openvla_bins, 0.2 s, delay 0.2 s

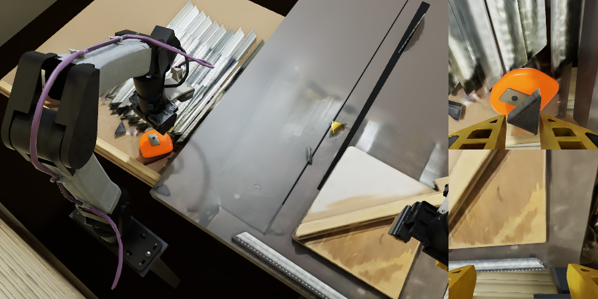R 335 166 658, 0 43 90, 81 53 -26, 65. L -151 -57 881, -4 47 88, 75 59 -29, 21. Camera 817, -1 -42 -91

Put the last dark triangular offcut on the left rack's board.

128 128 128 128 128 128 179 106 123 131 128 128 127 0
